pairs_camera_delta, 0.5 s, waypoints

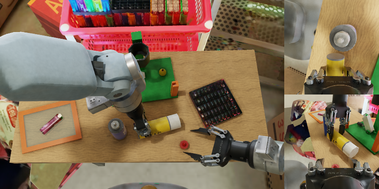R 135 136 772, -75 -4 66, 34 -88 33, 64. L 17 106 817, 28 50 82, -25 -78 57, 44. Camera 1364, -4 -34 -94

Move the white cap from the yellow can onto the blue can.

R: position x=-96 y=-79 z=-62 rotation rx=-0.6 ry=-3.9 rz=-0.7 grip=+4 | L: position x=-46 y=-80 z=-160 rotation rx=+13.8 ry=+23.9 rz=-15.0 grip=-44
